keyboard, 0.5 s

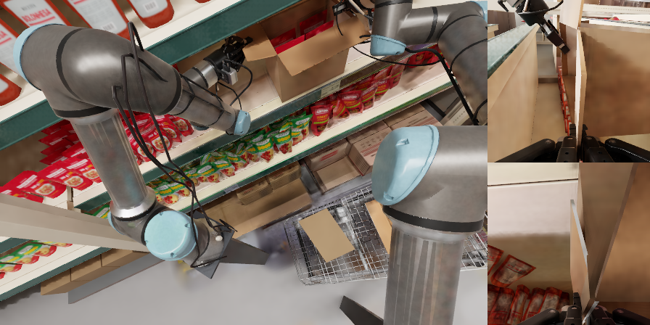R 208 540 776, -21 65 73, -95 4 -30, 6. L -104 516 674, 67 14 73, -11 99 -10, 4. Camera 771, -21 89 41, 97 23 0

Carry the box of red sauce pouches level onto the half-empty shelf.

R> a4 f1 w6 x6 L> a4 f1 w6 x4
